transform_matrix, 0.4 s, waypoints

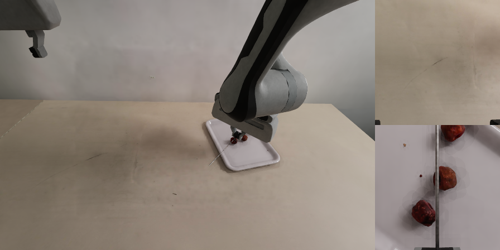R 434 -183 69, 0 0 -100, -66 -75 0, 2. L 337 300 359, 3 -2 -100, 3 -100 2, 78. Camera 12 0 463, 77 -3 -64, -2 -100 2
right matrix: 0.747 -0.665 -0.003 0.434 -0.665 -0.747 0.001 -0.183 -0.003 0.001 -1.000 0.069; gripper: 0.002
left matrix: 0.999 0.028 0.034 0.337 0.029 -0.999 -0.018 0.300 0.033 0.019 -0.999 0.359; gripper: 0.078

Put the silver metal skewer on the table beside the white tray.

right matrix: 0.341 -0.940 -0.001 0.331 -0.940 -0.341 -0.003 -0.222 0.003 0.002 -1.000 0.061; gripper: 0.000
